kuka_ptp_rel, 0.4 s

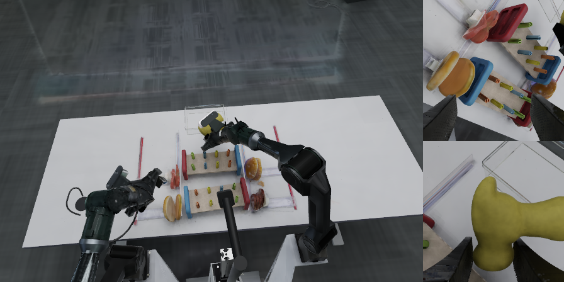R joints 35 113 -81 4 23 -11, 426 2 124, 48 37 -79, 63 -78 2, 37. L joints -9 44 -41 -22 60 -48, 175 194 244, 44 -37 -82, 53 -64 56, 67. Camera -145 31 1001, 53 -3 -85, -10 -100 -3

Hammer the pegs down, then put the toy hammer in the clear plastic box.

R: PTP_REL {A1 1.97, A2 -10.19, A3 20.29, A4 21.02, A5 -24.87, A6 -43.56}
R: GRIP(0.0)
L: PTP_REL {A1 -3.01, A2 14.24, A3 -7.28, A4 -11.30, A5 -2.13, A6 -17.17}
L: GRIP(53.4)
